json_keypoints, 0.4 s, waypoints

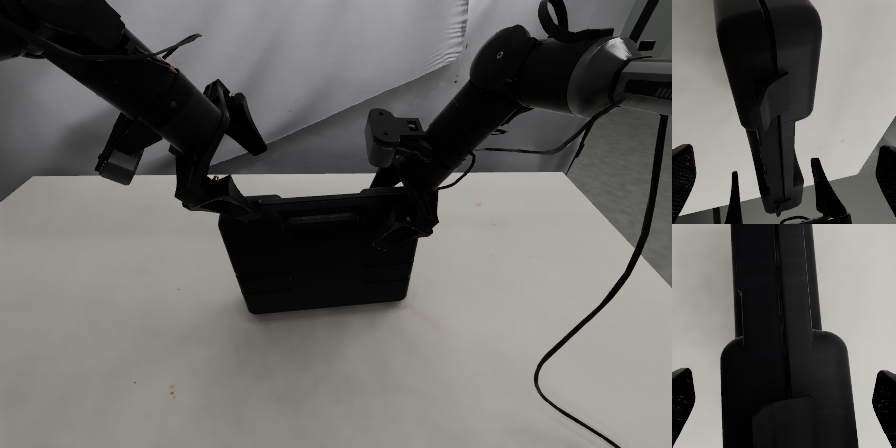R 363 -69 191, 4 53 -84, 100 -1 4, 96. L 344 94 271, 24 -44 -87, 97 3 25, 98. Camera 14 -10 489, 74 1 -67, -1 -100 -2
{"right": {"points": [359.2, -133.2, 292.1, 305.6, -68.7, 188.6, 421.2, -69.5, 192.9]}, "left": {"points": [316.1, 147.0, 374.6, 401.8, 95.8, 285.4, 287.1, 92.6, 255.8]}}

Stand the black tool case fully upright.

{"right": {"points": [339.7, -149.4, 339.4, 301.3, -80.1, 232.2, 415.7, -87.1, 249.2]}, "left": {"points": [316.4, 147.0, 376.1, 402.8, 95.8, 287.5, 287.8, 92.4, 257.2]}}
